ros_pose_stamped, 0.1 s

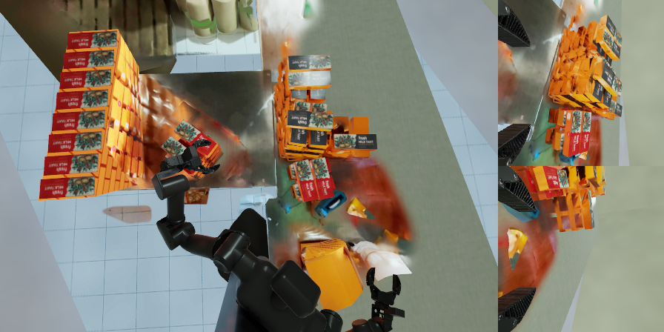R 374 -434 352, 89 38 -24, 38 -92 -4, 105. L 266 557 498, 73 -37 -58, -47 -88 -3, 105. Camera 182 285 1615, 12 10 -99, 64 -77 0
right_pose: {position: {x: 0.3737, y: -0.4342, z: 0.3520}, orientation: {x: -0.776, y: -0.140, z: -0.601, w: 0.134}}
right_gripper: {position: 0.1052}
left_pose: {position: {x: 0.2661, y: 0.5573, z: 0.4980}, orientation: {x: 0.861, y: -0.223, z: 0.447, w: 0.097}}
left_gripper: {position: 0.1052}

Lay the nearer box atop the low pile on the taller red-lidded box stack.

left_pose: {position: {x: 0.2762, y: 0.5377, z: 0.4965}, orientation: {x: 0.861, y: -0.242, z: 0.438, w: 0.096}}
